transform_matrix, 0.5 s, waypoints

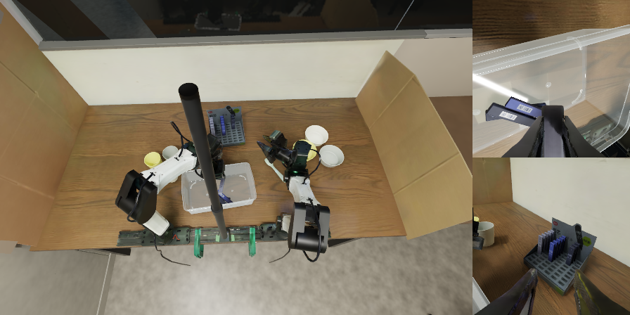R 334 -168 234, 70 71 -10, 72 -69 12, 33. L 227 7 114, -4 -41 -91, -2 -91 41, 18. Camera -166 -43 1007, 48 -2 -88, -4 -100 0
right matrix: -0.013 0.717 0.697 0.334 0.152 -0.687 0.710 -0.168 0.988 0.115 -0.100 0.234; gripper: 0.033
left matrix: 0.999 -0.018 -0.037 0.227 -0.032 -0.910 -0.412 0.007 -0.026 0.413 -0.910 0.114; gripper: 0.018

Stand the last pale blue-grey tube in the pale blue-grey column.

right matrix: -0.012 0.718 0.696 0.334 0.152 -0.687 0.710 -0.168 0.988 0.114 -0.101 0.234
left matrix: 1.000 0.000 -0.021 0.232 -0.010 -0.884 -0.467 -0.001 -0.019 0.467 -0.884 0.133; gripper: 0.014
